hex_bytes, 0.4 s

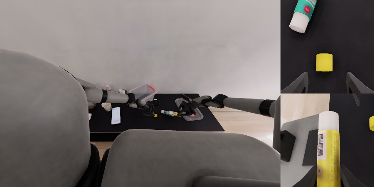R 267 492 282, -82 49 -30, -6 44 89, 23. L 107 556 328, 66 75 -4, -6 0 -100, 40. Base. Camera 623, 0 72 70, 100 0 0

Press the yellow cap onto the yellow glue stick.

800800800800800800FFF77E7758F483380381B8BC800800800
